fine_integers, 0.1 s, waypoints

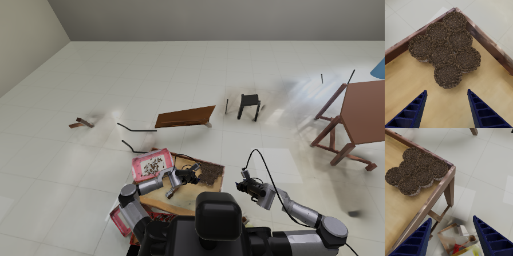R 370 -255 222, 60 25 -76, 38 -93 -1, 61. L 430 42 153, 38 -54 -75, -80 -60 3, 60. Camera -45 49 1302, 63 3 -77, 3 -100 -1
37033,-25505,22219,-27647,-5388,-10257,6055,43010,4189,15324,23897,-11697,8766,6005

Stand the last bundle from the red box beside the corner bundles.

37041,-25536,22208,-27651,-5362,-10250,6050,40508,7411,20614,23874,-11771,8815,6066
